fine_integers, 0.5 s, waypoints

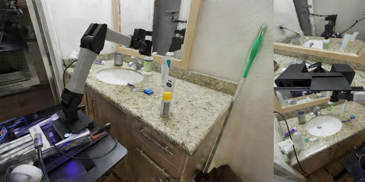R 632 49 161, 95 18 -26, 18 -98 -1, 22. Camera -175 -576 374, 66 60 -45, 68 -73 2
63158,4941,16069,-23958,-2092,-18274,2210

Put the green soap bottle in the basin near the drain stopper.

62946,5123,17359,-23700,-2082,-18598,0
